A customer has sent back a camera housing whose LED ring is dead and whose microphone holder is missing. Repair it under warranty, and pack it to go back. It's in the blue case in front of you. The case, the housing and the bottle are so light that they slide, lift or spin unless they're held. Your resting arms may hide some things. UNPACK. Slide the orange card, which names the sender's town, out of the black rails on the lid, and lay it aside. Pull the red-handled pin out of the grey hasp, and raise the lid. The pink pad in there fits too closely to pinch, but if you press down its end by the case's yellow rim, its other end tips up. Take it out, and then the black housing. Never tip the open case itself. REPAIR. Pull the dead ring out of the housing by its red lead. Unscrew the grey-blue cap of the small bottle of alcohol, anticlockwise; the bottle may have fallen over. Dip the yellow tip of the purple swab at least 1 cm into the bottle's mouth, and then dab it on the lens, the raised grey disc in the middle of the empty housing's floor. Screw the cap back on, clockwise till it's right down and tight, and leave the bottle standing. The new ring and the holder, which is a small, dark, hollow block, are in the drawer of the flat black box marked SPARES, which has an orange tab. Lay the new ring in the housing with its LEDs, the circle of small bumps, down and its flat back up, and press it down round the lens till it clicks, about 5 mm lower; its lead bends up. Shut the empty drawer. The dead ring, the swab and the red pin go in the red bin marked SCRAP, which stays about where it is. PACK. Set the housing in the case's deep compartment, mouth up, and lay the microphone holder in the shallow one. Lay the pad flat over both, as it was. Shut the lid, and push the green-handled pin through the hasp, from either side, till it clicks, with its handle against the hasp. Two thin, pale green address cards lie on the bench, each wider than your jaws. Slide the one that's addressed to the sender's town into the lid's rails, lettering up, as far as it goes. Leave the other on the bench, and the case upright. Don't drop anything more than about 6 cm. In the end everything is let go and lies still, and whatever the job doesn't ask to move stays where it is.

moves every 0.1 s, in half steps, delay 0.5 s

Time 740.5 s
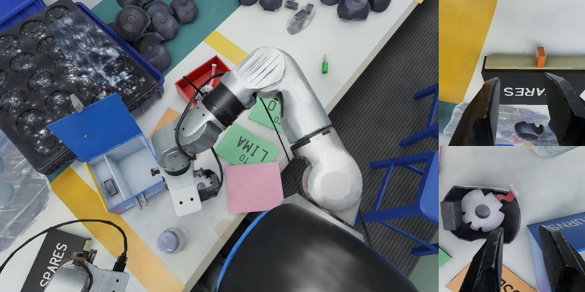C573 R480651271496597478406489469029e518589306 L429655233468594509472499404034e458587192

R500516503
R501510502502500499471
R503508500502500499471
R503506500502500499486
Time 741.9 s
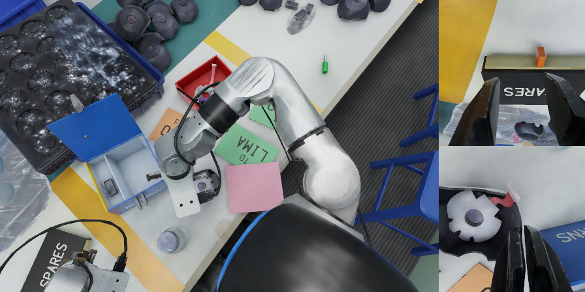C573 R479657272496598479405490469002e516593305 L429655233468594509472499404034e458587192

R499466496
R499466496
R500466497
R499462498
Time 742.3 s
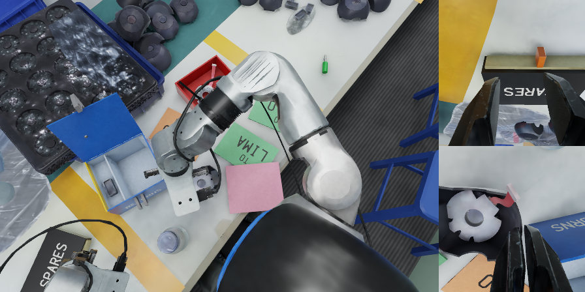C573 R479652272496598480405490469002e517590306 L429655233468594509472499404034e458587192

R497462497
R499462496
R499462496
R500462497
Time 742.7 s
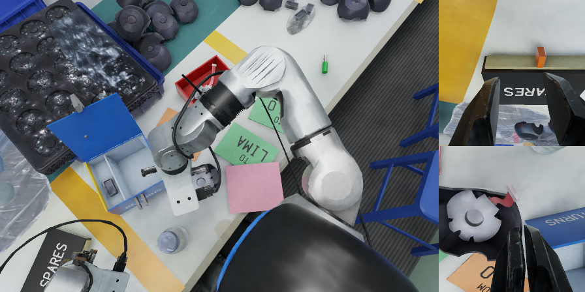C573 R479646272496598480405490469002e518587306 L429655233468594509472499404034e458587192

R499462498
R499462498
R497460497
R497460497
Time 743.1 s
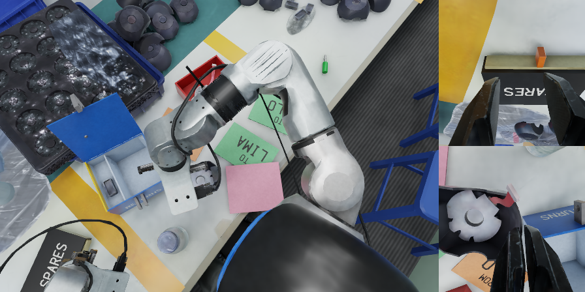C573 R479641272496598480405490469002e519584305 L429655233468594509472499404034e458587192

R497462497
R497474497
R496486498
R497492500
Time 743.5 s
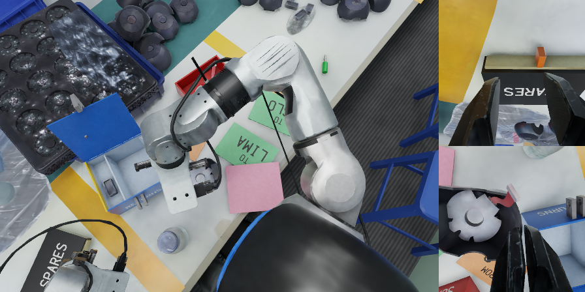C573 R480635272497598481405491469002e520581305 L429655233468594509472499404034e458587192

R497492500
R497494500
R497494500
R497494500
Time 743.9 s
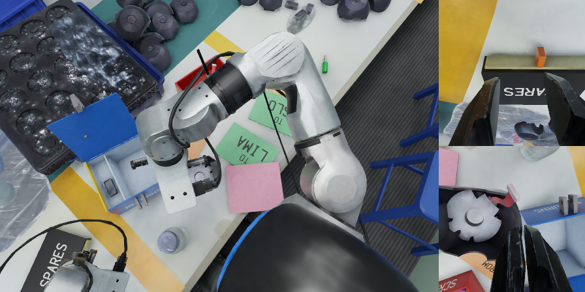C573 R480631272497598480405491469002e521579305 L429655233468594509472499404034e458587192

R499496498
hold
hold
hold
R493500501498504501498e500502500
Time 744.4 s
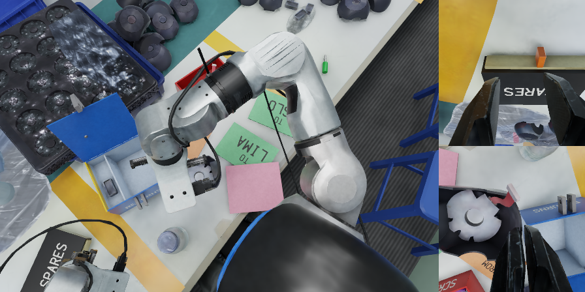C573 R479630272496598480405490469002e521579305 L429655233468594509472499404034e458587192

R476498499495516504498e492502496
R452496502491532508498e482502491
R427494507488550510498e473500486
R409494517489566512498e465500480
R400496530492578512498e460500474
R400498546495586512498e458502470
